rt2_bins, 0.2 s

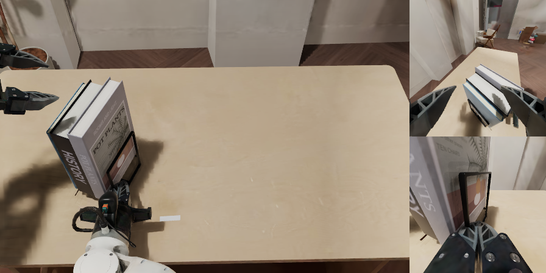R 537 163 54, 95 10 -29, 11 -99 0, 0. L 588 272 313, 42 -75 -52, -88 -48 -1, 83. Camera 90 -61 831, 61 5 -79, 8 -100 0

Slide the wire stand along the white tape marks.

0 128 133 128 129 129 120 255 128 128 128 128 128 128 0
